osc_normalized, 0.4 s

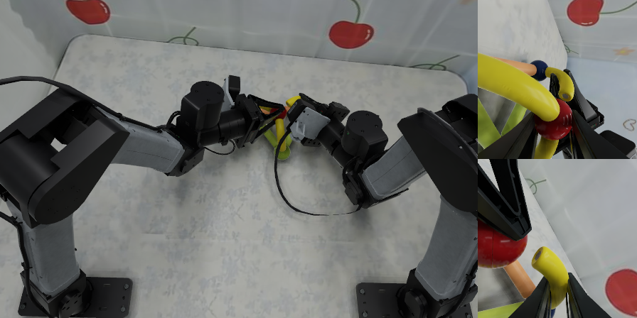R 398 -119 76, 84 50 -19, 46 -50 73, 17. L 360 -60 86, 43 -85 -30, 14 -26 95, 34. Camera -11 2 696, 40 2 -92, 2 -100 -1

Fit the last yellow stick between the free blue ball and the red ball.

[0.003, 0.002, 0.006, 0.000, 0.000, 0.000, 1.00, 0.000, 0.000, 0.000, 0.000, 0.000, 0.000, 1.00]
